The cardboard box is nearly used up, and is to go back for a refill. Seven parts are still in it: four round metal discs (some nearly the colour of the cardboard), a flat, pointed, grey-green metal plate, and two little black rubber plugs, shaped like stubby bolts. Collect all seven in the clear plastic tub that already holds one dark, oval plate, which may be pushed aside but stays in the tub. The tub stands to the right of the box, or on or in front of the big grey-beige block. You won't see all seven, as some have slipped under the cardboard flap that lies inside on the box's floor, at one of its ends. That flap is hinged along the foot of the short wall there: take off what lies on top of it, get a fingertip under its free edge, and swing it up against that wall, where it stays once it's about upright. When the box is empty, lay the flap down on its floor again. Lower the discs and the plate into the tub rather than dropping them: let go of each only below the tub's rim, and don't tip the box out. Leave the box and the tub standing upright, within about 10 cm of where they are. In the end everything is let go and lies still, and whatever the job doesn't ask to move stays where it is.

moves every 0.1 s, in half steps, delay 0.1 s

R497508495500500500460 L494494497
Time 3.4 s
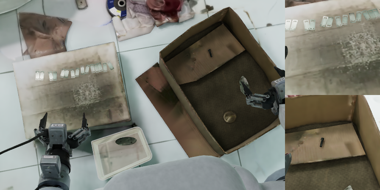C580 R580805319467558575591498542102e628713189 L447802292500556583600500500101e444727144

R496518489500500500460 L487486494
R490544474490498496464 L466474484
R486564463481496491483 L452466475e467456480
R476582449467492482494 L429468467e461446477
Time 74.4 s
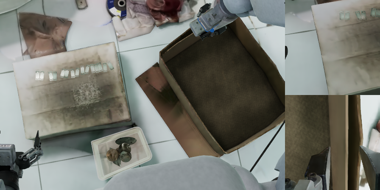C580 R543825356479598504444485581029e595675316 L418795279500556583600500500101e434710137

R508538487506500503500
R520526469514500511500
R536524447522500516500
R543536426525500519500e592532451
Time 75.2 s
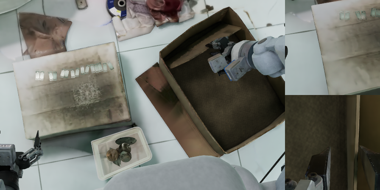C580 R552838344458584534451447570029e612690305 L418795279500556583600500500101e434710137

R529578462524502516500
R521564473514500511500
R514552476507500505500e498560475
R518526479e510532477
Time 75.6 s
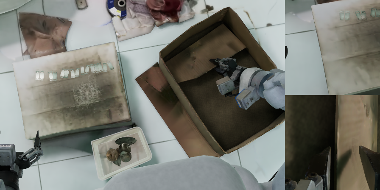C580 R557852336449573545458433561029e614706299 L418795279500556583600500500101e434710137

R522512469
R521502473
R510500477
R504498489
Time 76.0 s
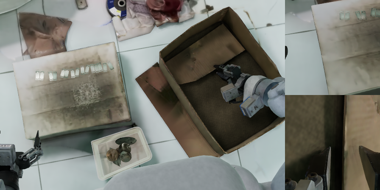C580 R560853332449573546458432561029e615709297 L418795279500556583600500500101e434710137

R501500494
hold
hold
hold
R501492492500500500540
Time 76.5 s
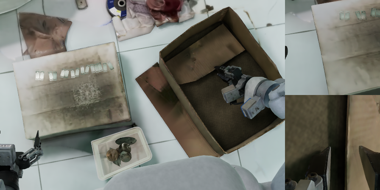C580 R560853331449573546458432561029e616708296 L418795279500556583600500500101e434710137

R506484487500500500540
R514458478500500500531
R515438472498500500513
R515412460492500497500
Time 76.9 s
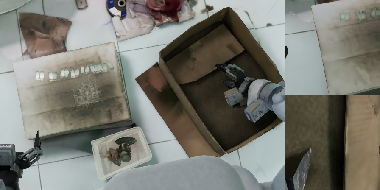C580 R563848328450573546458433561068e620703294 L418795279500556583600500500101e434710137

R510394453491500494500
R506382454492502497500e585396419
R502382452490500496500e589408386
R503392460492502499500
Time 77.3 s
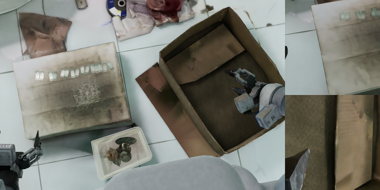C580 R568826316454580539453441565070e636684279 L418795279500556583600500500101e434710137

R495400471496502499500
R498422477496502499500
R495434485
R494454497500502502500
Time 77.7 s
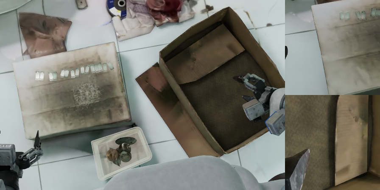C580 R569811309456582536452444567070e647678252 L418795279500556583600500500101e434710137

R495468503e505514434
R494480509e501500482
R498494500
hold
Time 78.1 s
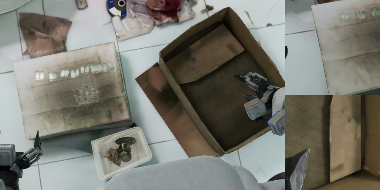C580 R568807310456582537453444568070e649681239 L418795279500556583600500500101e434710137

hold
hold
hold
hold
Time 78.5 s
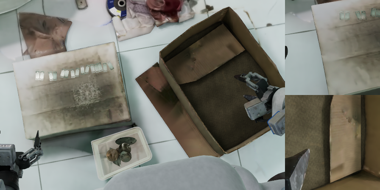C580 R568807310456582537453444568070e649681239 L418795279500556583600500500101e434710137

hold
hold
hold
hold
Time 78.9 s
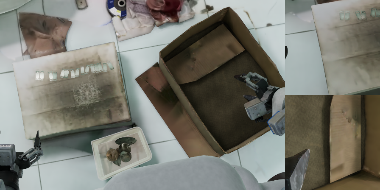C580 R568807310456582537453444568070e649681239 L418795279500556583600500500101e434710137

hold
hold
hold
hold
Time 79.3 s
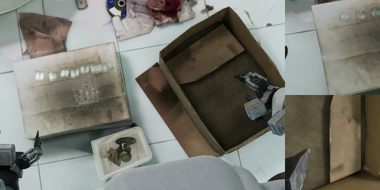C580 R568807310456582537453444568070e649681239 L418795279500556583600500500101e434710137

done
